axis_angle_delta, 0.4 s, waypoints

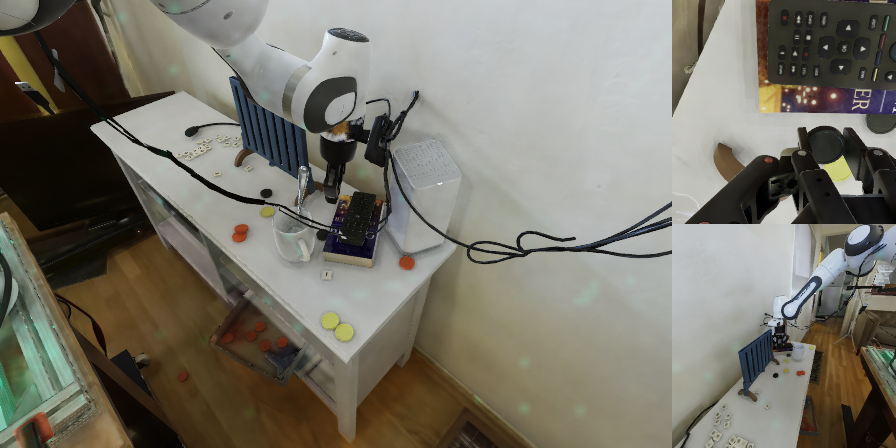R 620 -135 73, -3 11 -99, -84 -53 -4, 30. Camera 187 -588 593, 50 51 -70, 70 -71 -3

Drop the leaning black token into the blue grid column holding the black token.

position: -0.1 0.7 12.0; rotation: 0.21 0.15 -0.97 18.3; gripper: 0.0
